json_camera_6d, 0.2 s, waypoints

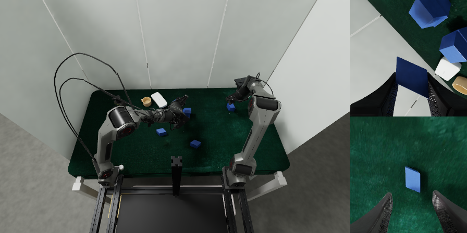R 370 -93 1077, -6 35 93, 97 -21 14, 60. L 17 -79 993, 14 -36 92, -68 64 36, 38. Camera 941, 0 -56 -83
{"right": {"position": [0.370, -0.093, 1.077], "rotation": [-0.245, -0.913, 0.326, 0.967, -0.208, 0.144], "gripper": 0.060}, "left": {"position": [0.017, -0.079, 0.993], "rotation": [0.717, 0.680, 0.154, -0.682, 0.639, 0.356], "gripper": 0.038}}

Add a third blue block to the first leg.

{"right": {"position": [0.371, -0.095, 1.082], "rotation": [-0.245, -0.922, 0.298, 0.967, -0.210, 0.145], "gripper": 0.060}, "left": {"position": [0.058, -0.051, 1.007], "rotation": [0.397, 0.890, 0.223, -0.887, 0.309, 0.344], "gripper": 0.027}}
